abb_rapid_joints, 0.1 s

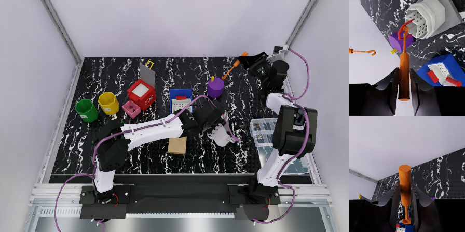R joints -9 104 64 40 -29 48, 531 -280 241, 94 34 0, 23 -64 -73, 16. L joints -64 110 91 -25 -13 84, 298 -134 175, 50 -53 -68, -38 57 -73, 16. Camera -176 11 952, 51 1 -86, 0 -100 -1
T_ROB_R: MoveAbsJ [-9.2,104.3,64.5,40.2,-28.9,48.2], vmax, fine, tool0;
T_ROB_R: g_MoveTo 15.7;
T_ROB_L: MoveAbsJ [-64.1,110.3,91.1,-25.3,-13.0,84.5], vmax, fine, tool0;
T_ROB_L: g_MoveTo 15.8;

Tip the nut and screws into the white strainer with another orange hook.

T_ROB_R: g_MoveTo 0.0;
T_ROB_L: MoveAbsJ [-64.1,107.6,90.0,-25.1,-12.9,84.9], vmax, fine, tool0;
T_ROB_L: g_MoveTo 0.0;
